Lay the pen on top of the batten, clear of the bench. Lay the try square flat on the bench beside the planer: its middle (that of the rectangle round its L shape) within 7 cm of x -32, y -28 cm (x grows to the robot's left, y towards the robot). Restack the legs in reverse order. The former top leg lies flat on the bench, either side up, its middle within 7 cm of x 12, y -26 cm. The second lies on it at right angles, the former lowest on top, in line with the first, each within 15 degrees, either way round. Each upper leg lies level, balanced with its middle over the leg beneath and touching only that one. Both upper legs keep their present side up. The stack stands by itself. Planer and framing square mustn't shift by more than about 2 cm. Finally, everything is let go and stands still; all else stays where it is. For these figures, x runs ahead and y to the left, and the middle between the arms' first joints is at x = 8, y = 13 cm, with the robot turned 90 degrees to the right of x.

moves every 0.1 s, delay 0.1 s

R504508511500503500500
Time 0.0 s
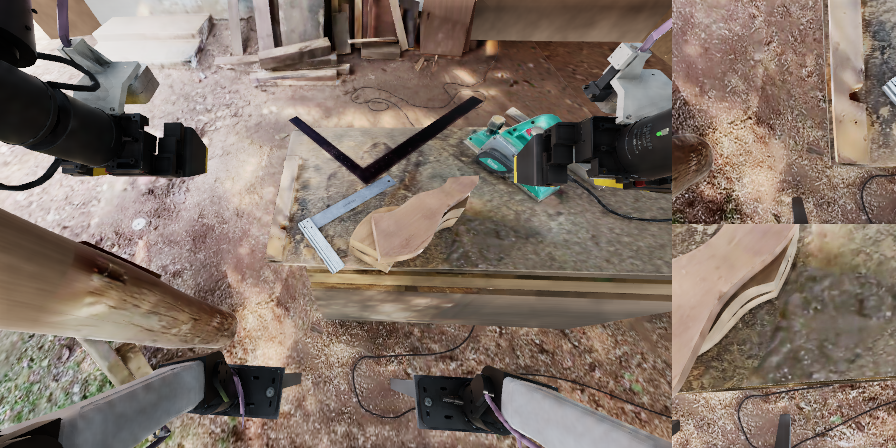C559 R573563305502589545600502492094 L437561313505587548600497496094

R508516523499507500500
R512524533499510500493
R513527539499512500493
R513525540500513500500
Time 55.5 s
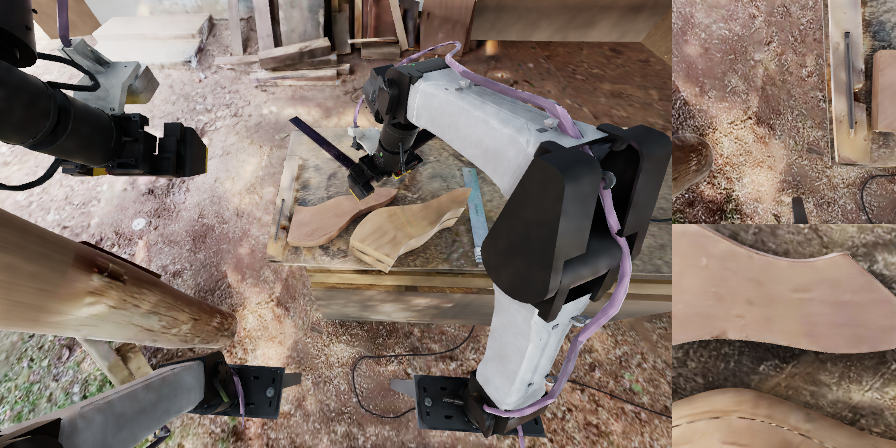C559 R522607340494599514582497557093 L437561313505587548600497496094

R508481484498466502500
R508479485499466503500
R508478486499466503500
R509478487500466503500
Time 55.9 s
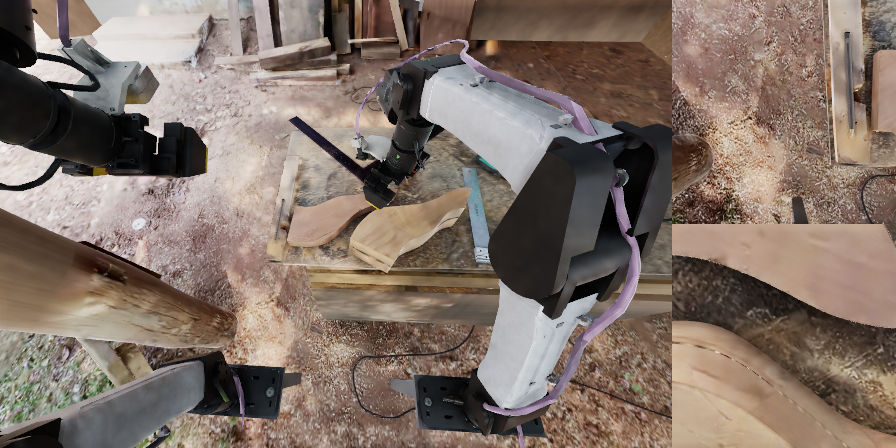C559 R527607337494600506562499579093 L437561313505587548600497496094

R509478486500466503500
R509480485500467503500
R510480486500467503500
R511481486500467502500
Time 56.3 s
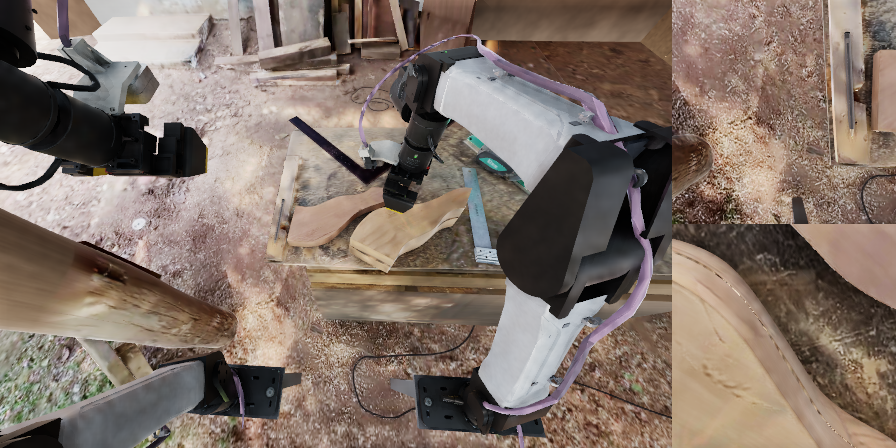C559 R533605334495600501536501593093 L437561313505587548600497496094

R511483486500467501500
R512484486500467501500
R513485485501467501500
R514486485500468500500
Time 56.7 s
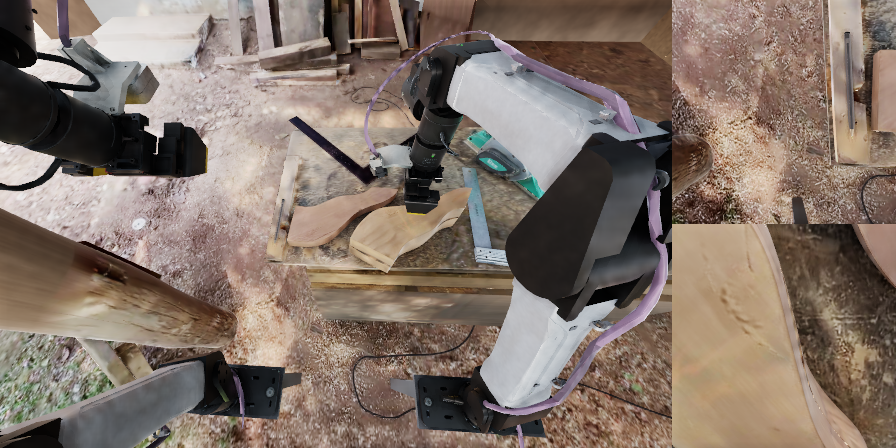C559 R538603332497600499508501600093 L437561313505587548600497496094

R509489486500475501500
R507490487500477501500
R506493487499479501500
R506492487500480501500
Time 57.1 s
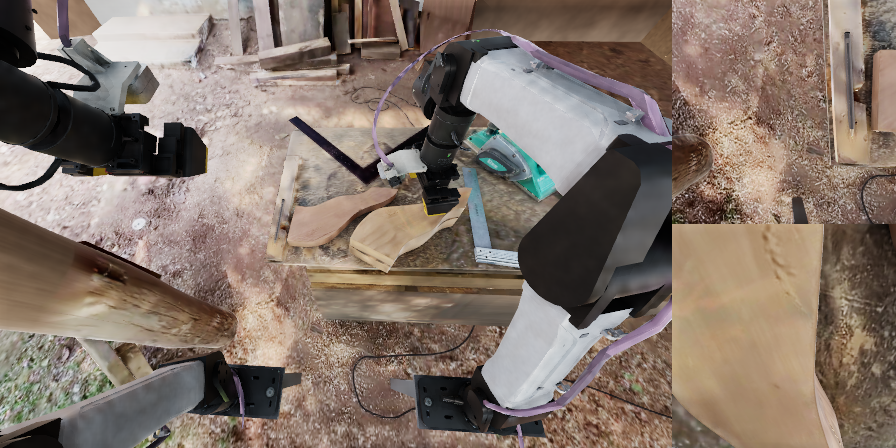C559 R542602330500600499485501599093 L437561313505587548600497496094

R504492489500484502500
R504491490500485502500
R504491491501485502500
R505492490500485502500
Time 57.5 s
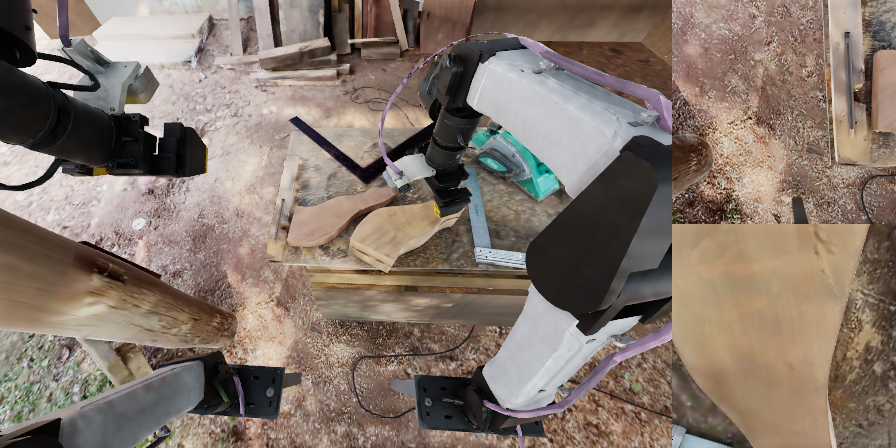C559 R545602329502600498470502595093 L437561313505587548600497496094

R504492490500486502500
R501492493501489503500
R498493493501493503500
R496493494501495504500
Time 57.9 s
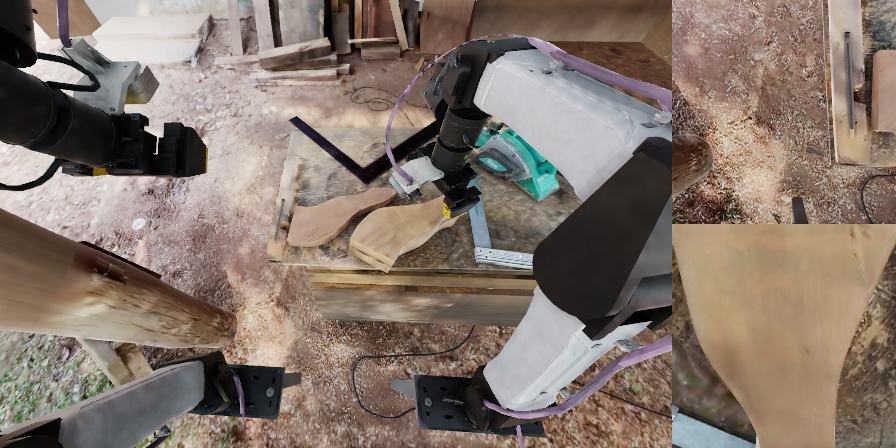C559 R547601327504600498460503592093 L437561313505587548600497496094

R496493495501497504500
R495493496501498504500
R495493496501498504500
R495494496501499504500
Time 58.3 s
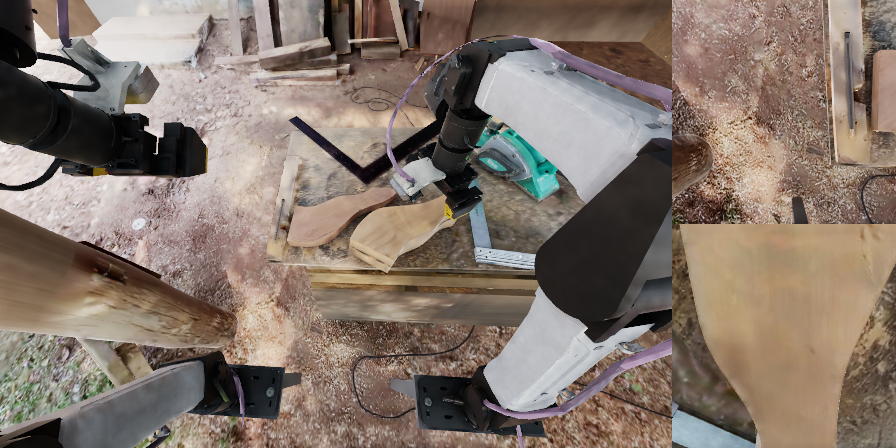C559 R547601327504600498458503591093 L437561313505587548600497496094

R496496497500499503500
R497499498
R498501499
R499501499
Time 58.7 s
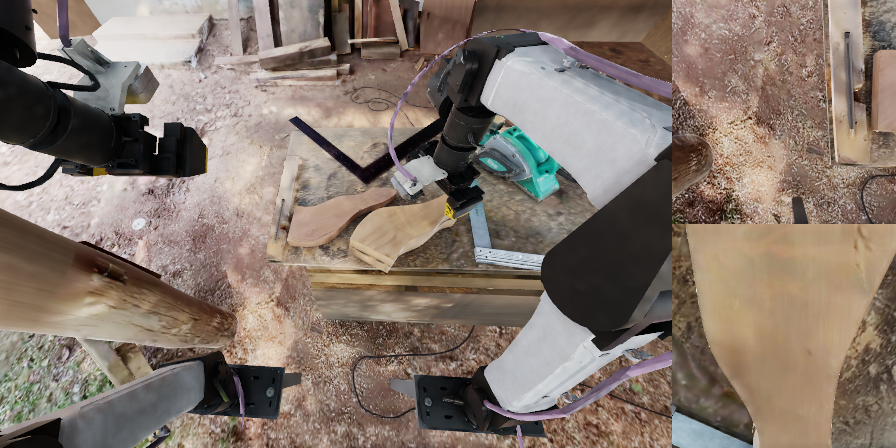C559 R546599326501600500457501590093 L437561313505587548600497496094

hold
hold
hold
hold
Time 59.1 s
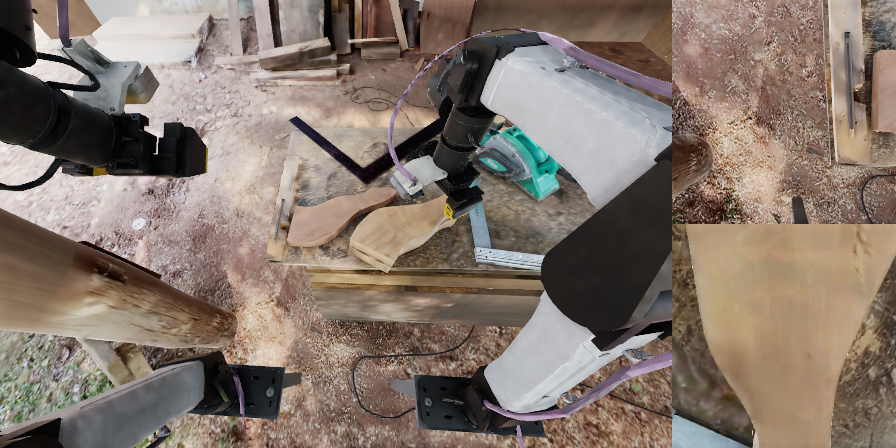C559 R546599326501600500457501590093 L437561313505587548600497496094

hold
hold
hold
hold
